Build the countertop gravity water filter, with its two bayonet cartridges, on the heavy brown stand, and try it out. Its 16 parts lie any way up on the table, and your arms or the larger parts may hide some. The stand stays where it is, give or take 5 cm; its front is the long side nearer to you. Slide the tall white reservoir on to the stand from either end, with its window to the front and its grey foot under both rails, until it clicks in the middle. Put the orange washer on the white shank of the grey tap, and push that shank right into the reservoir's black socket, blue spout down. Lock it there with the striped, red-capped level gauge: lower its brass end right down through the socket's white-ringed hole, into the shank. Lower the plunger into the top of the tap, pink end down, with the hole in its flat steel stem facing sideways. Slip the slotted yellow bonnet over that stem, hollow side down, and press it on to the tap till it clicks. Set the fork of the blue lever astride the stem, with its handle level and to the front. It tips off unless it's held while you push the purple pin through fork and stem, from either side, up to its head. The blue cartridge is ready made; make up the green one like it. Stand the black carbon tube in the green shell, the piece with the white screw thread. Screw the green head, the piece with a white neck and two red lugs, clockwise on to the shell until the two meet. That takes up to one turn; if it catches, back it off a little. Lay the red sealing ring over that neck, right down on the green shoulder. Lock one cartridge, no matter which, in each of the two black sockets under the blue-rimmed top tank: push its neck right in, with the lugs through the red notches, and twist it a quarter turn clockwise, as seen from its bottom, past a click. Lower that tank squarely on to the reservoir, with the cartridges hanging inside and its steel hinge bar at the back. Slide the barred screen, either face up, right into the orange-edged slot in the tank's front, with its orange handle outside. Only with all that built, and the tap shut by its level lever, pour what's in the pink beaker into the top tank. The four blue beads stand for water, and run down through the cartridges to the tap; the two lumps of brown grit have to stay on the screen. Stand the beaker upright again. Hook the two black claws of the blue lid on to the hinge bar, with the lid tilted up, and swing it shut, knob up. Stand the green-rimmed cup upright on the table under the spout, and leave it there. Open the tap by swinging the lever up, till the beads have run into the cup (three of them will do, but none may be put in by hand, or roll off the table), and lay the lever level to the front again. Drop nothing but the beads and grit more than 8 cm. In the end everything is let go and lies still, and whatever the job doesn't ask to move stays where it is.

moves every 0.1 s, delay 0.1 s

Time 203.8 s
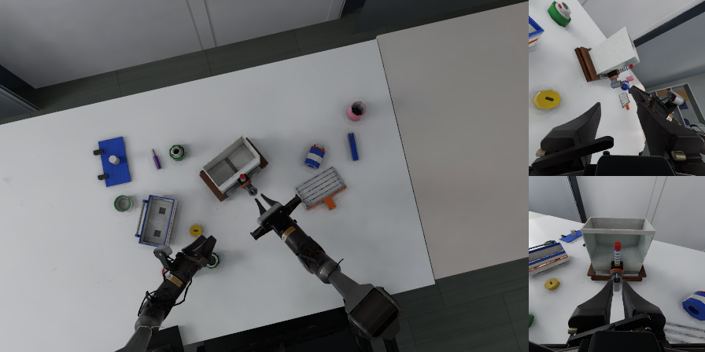C581 R497842289443546568576499564015 L462837262552530580553415498060

R492494476497490490500 L463488495501486507500
R485495480497489490540 L462488495501486507500
R480495484497488490540 L460487495501486507500
R478496486496489491528 L459486495501486507500
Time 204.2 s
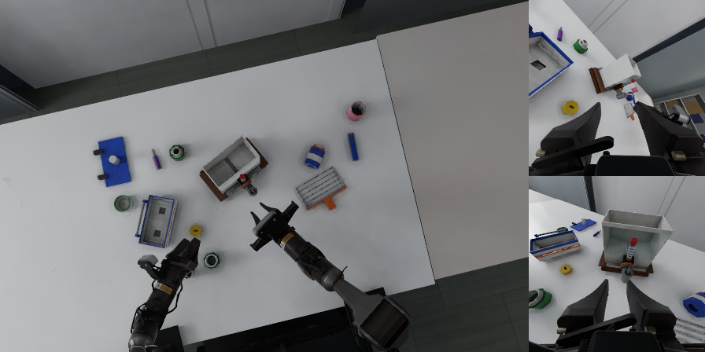C581 R495841281441555560568494573039 L450831261538530587559419503060

R476498487496488491509 L459485494501486507500
R475501487496487490500 L460486493500487507500
R476504488496488490500 L461486493500487506500
R476506488495488490500 L461486493500487506500
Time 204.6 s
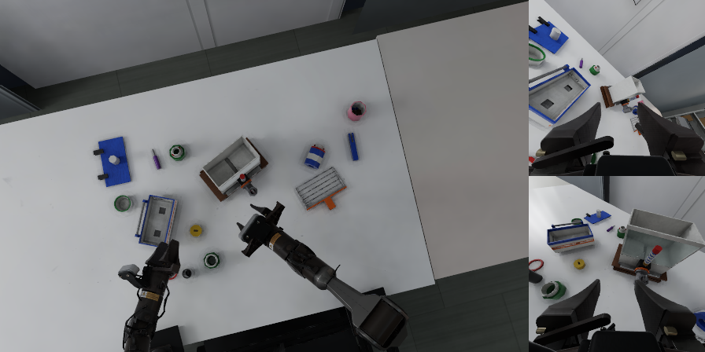C581 R487840277440563549557491582057 L437825259521529593564423510060

R474507489495487491500 L460484493500487506500
R474506489495487491500 L460482494501487506500
R473507489494487492500 L460480495502487506500
R473508489494487492500 L460478496502486507500
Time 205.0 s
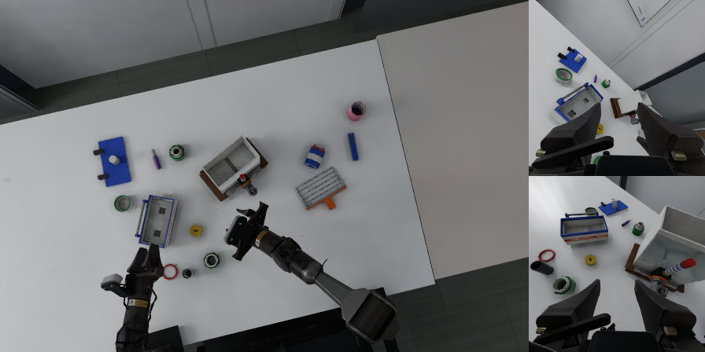C581 R478843274441571537544490589057 L424820256506529596566427518060

R474509490495486491500 L460478496502486507500
R473510490495486492500 L459477495502486507500
R472511490494486492500 L458477495502486506500
R473511490494486493500 L460478495502486506500
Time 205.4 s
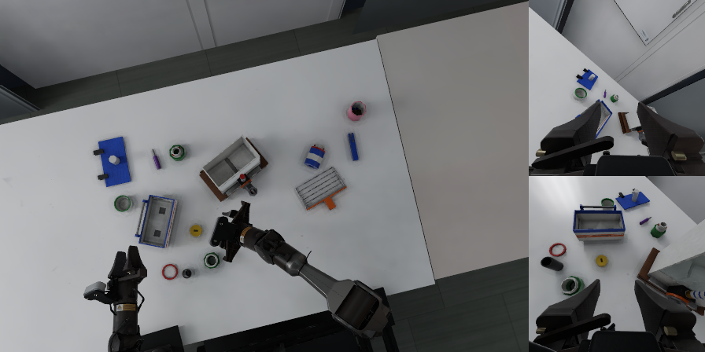C581 R469846271443578524529492595057 L411813254489526596568432526060

R475513491494486493500 L462479495503486506500
R478514492495487494500 L465480495503487506500
R481513493495489495500 L468482496502488506500
R484511494496491496500 L473484497502489505500
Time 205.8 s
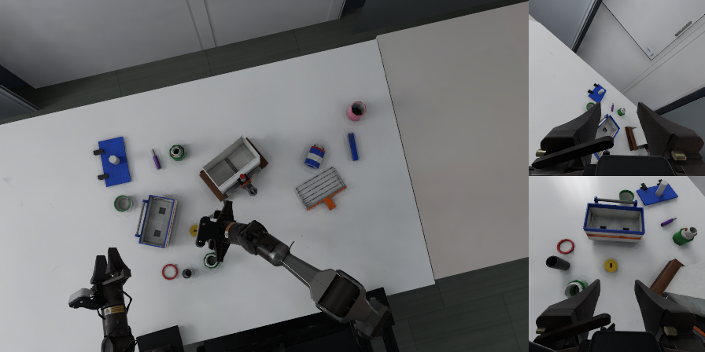C581 R461851269446583512515496599057 L401808253475522594568435533060

R490505496497494497500 L482488498501493504500
R492505497498496498500 L484490498501493503500
R493506498498497498500 L486491499501493503500
R493507498498498499500 L486491499501492504500
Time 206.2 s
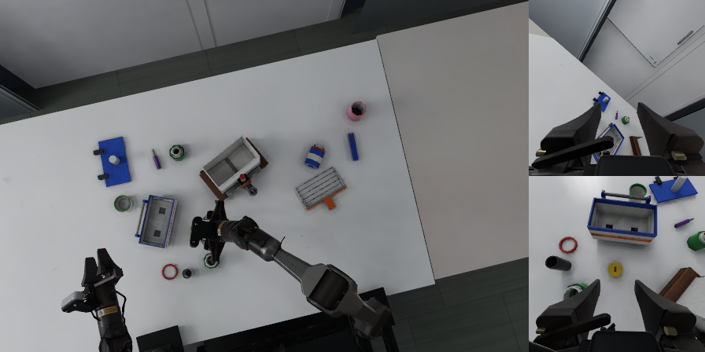C581 R457855268448585506508498600057 L395805252467519592568437537060

R494507498498498499500 L487492499501493503500
R495506498 L489493500501494503500
R494504498499498499500 L491493500501495502500
R494504498499498499500 L491494501500495503500
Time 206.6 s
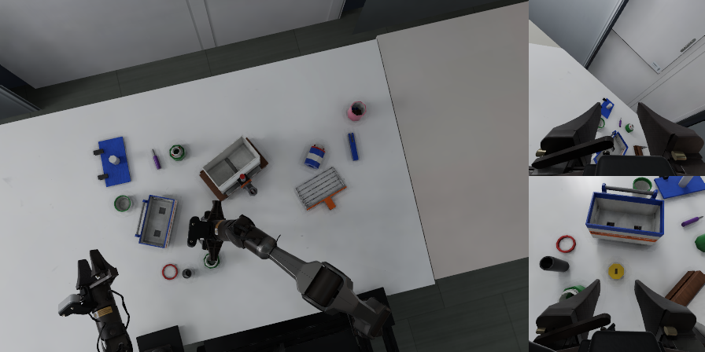C581 R456858268449586504507499600057 L391803251460516590567439541060

R495502499 L493495501500496502500
R497501499 L496496502
L498498503
R499498499 L499498503
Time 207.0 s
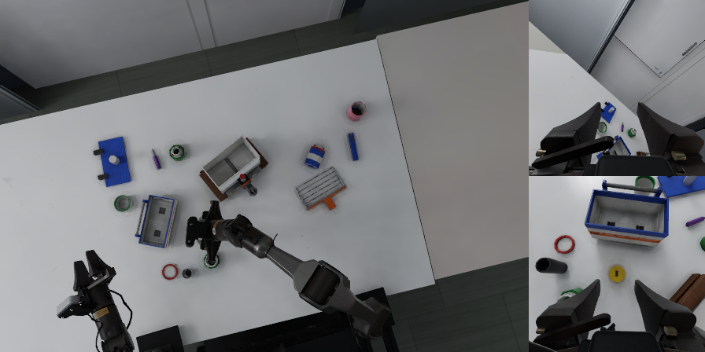C581 R454860268449586503506500600057 L390802250456515588567440544060

R500497499 L499499503
R500497499 L499499503
R500498499 L499499503
R500498499 L499499503
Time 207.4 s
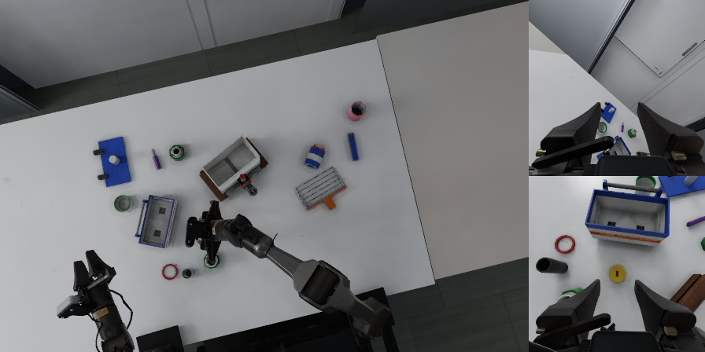C581 R454860268449586503506500600057 L390802250455515588567440544060

R500498500 L499499503
R499498499 L499499503
R499497500 L499499503
R500498500 L499500503
L499500502
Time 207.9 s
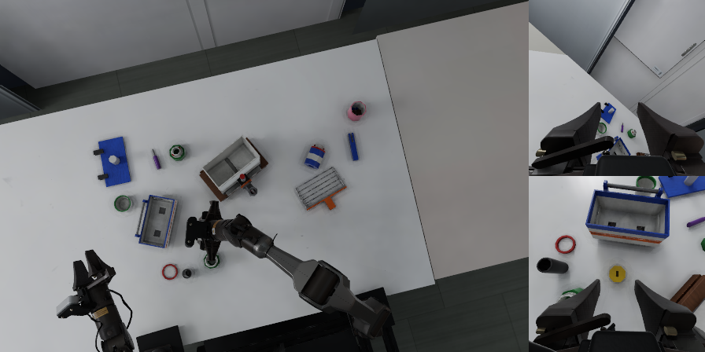C581 R454859268449586503505500600057 L390801250455514588567440543060

L500501502
L500501502
L499501502
L499501502
L499501502
L499501502
L499501502
R496508500 L499501502
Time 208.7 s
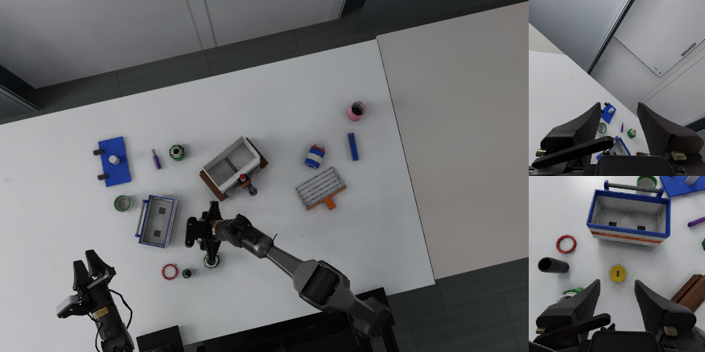C581 R454859267449586502505500600057 L390801250456514589567440543060

R493516500499501501500 L499501502
R492521501 L499501502
R493516501 L499501502
R493512502 L499501502
R492509502 L499501502
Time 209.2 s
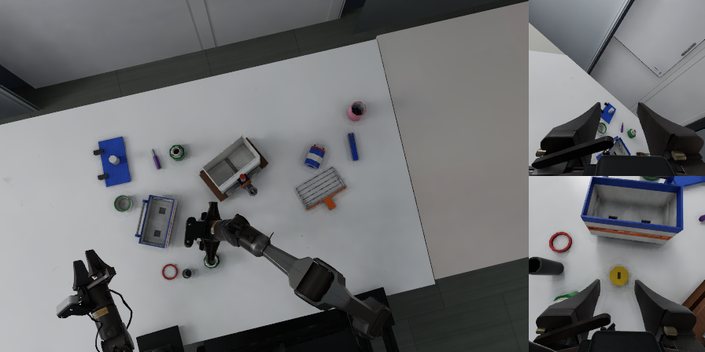C581 R453865267450587501505502600057 L390801250456514589567440543060

R491509503 L499501502
R492509502 L499501502
R492509502 L499501502
R493509502 L499501502
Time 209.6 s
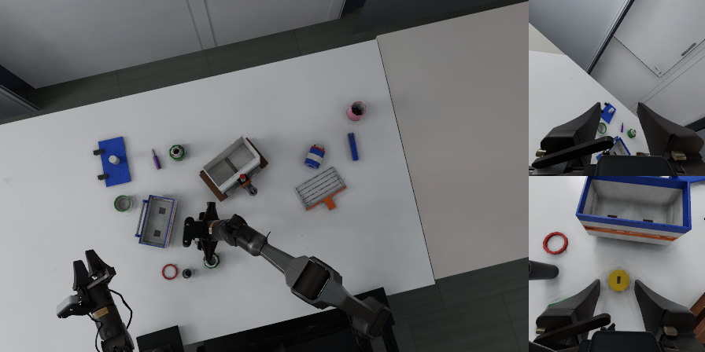C581 R451868267450586501505502600057 L390801250456514589567440543060

R493508502 L499501502
R494507502 L499501502
R495504501
R496502501
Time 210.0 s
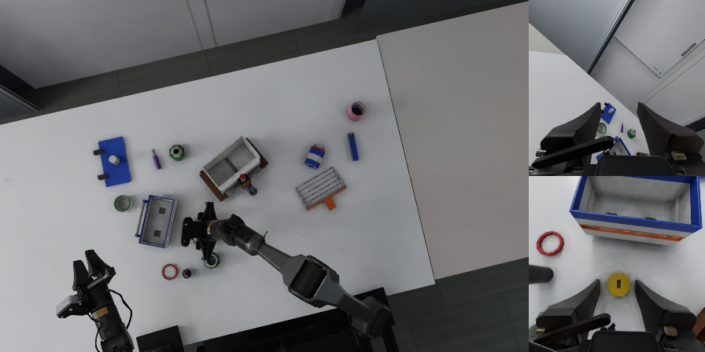C581 R450870267450586501505502600057 L390801250456514588567440543060

R497501502
R497501502
R498501502
R498501502
R498501502
R498501502
R498501502
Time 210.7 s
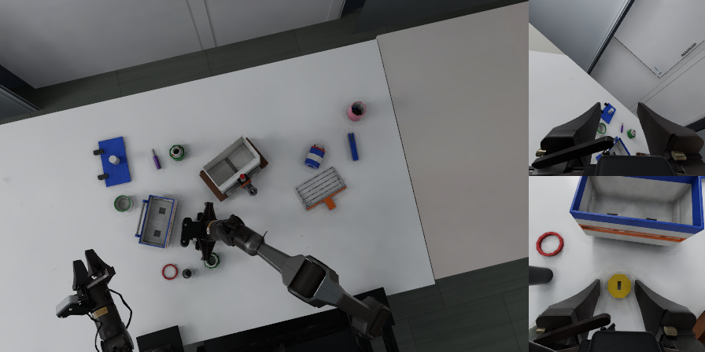C581 R450870267449586501505501600057 L390801251456514588567440543060

R498501501
hold
hold
R499501501500501501460
R499501501500501501460
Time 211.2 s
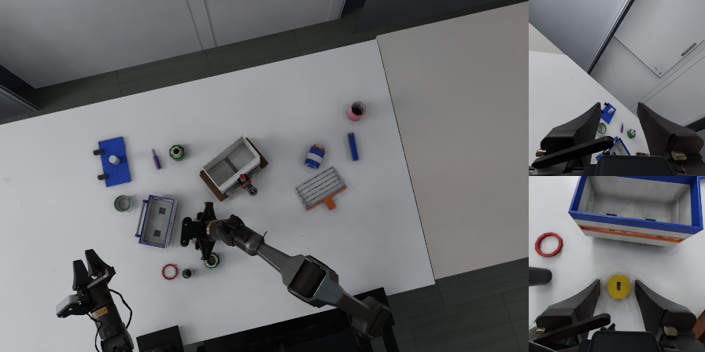C581 R449870268449586502505501600050 L390801251456514588567440543060

R499501500500501501460
R500501500500500500467
R501502500500500500467
R501502500500500500467
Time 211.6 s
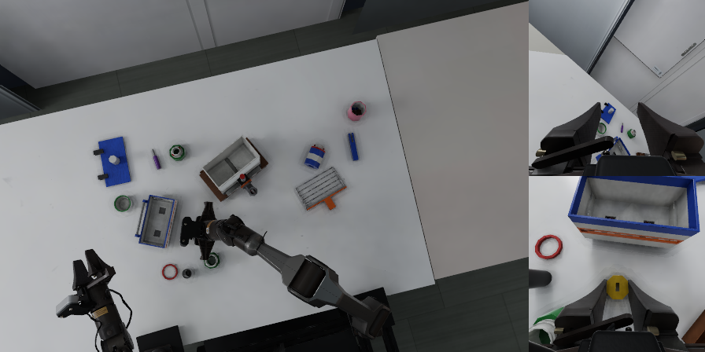C581 R449870268448586502506501600033 L390801251456514588567440543060

R501502500
R501502500
R501502500
R501502500
R502502500
R502502500
R501502500
R501502500
R502502500
R502502500
R502502499
R501502499
R502502500
R502496500 L505501502496501500500
R502490500 L509503505493503500500
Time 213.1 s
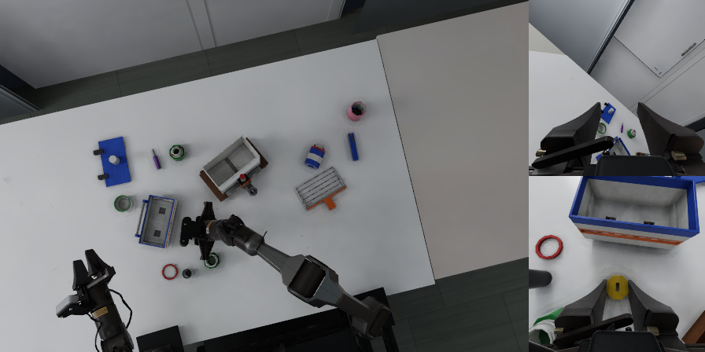C581 R449870268448585502506501600033 L390801251456515588567440544060

R502476500500502499490 L518506509489507500500
R503462500 L525509512488510500500
R502460501500503500490 L524508511489510500500
R506458503500505501490 L523508511490510500500
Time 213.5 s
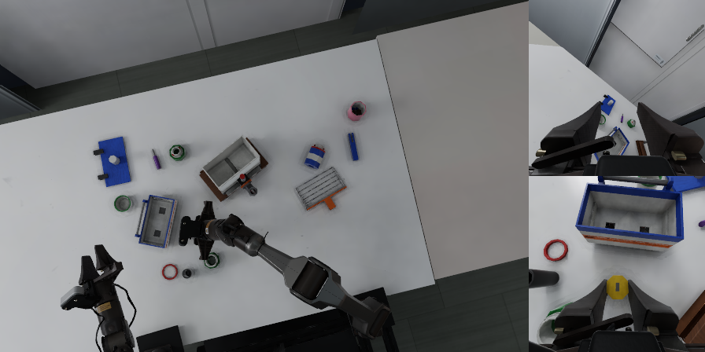C581 R449864268449586503507501600033 L396802254463524590571445544060

R511459505500508500490 L523509511490510500500
R515458507500510500490 L525509512490511499500
R520459511500512500490 L525509512490512499500
R525461515500513500490 L525509512490513499500
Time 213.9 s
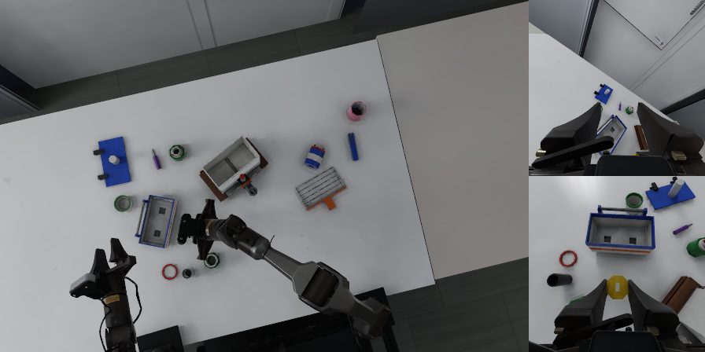C581 R451851269448585507514501599033 L404806258473535590576450542060

R529465518500514500490 L525508511490513499500
R534471521499515499490 L526508512490514499500
R537476522499516499490 L527509512491515498500
R539478522499516499490 L528509512491514498500
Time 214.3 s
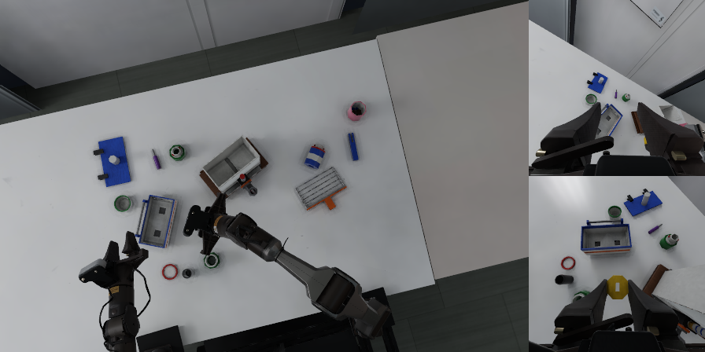C581 R458838274448584515528500596033 L413808263486546588580453537060

R540481523499517499490 L528508512491514499500
R542484524499517499490 L528508512491514499500
R540487523500517499490 L526508511492513500500
R541493523500517499490 L528509511492514498500
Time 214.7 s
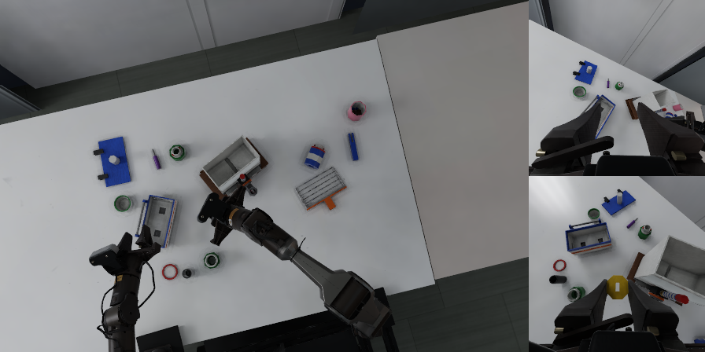C581 R469832282451584524545501589033 L422811267501555584585456528060

R542496524500518499490 L529509512492515498500
R538498522500517500490 L526508511493513498500
R536505523500517501490 L529508511493514497500
R535512524501518501490 L531508512492515497500
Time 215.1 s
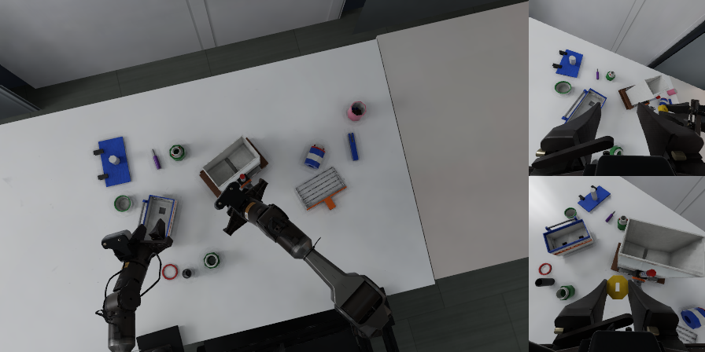C581 R481831288457585531560501580033 L431814271515561578588456518060

R529513520501515501490 L526507510494513497500
R523518516501514501490 L528508510494515496500
R518523513502512501490 L532509512494518496500
R512525509502509501490 L537509514494521494500
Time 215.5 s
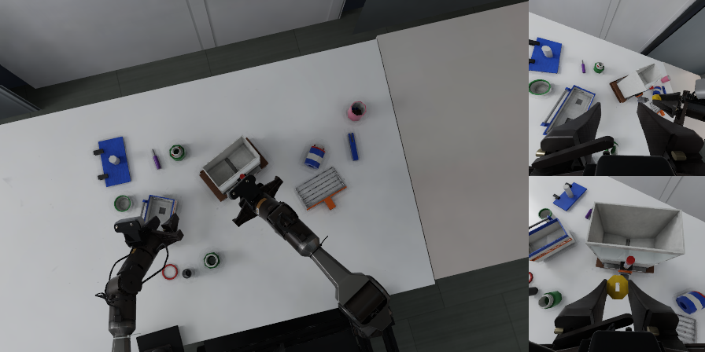C581 R489836293462585538572501570033 L440816276529566569588454507060

R508527508501506501490 L539509515494522493500
R505519506501504500490 L538509513495522492500
R504511504 L535507511497520492500
R504504503 L526505507498515494500
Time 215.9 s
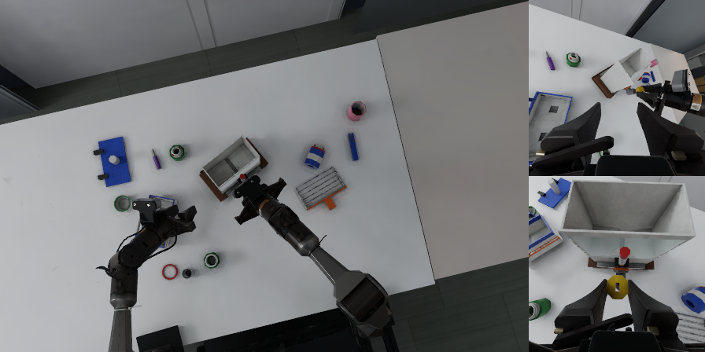C581 R491843294464584541576501565033 L451820282549567555584447490060

R503502502 L522503505499513494500
R503502502 L519502505500512494500
R503502501 L518502504500511494500
R503502501 L515501503500510495500
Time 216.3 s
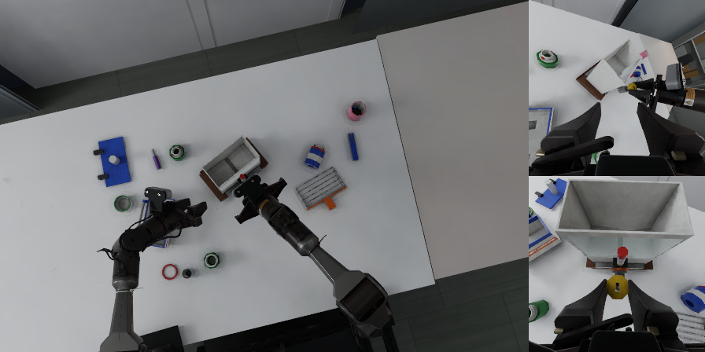C581 R491843295464584542576501565033 L458822285560564547579442478060

R502502501 L511500501500507496500
R502502501 L510499500500507495500
R502502501 L510499500500507494500
R502502501 L510499500500508493500
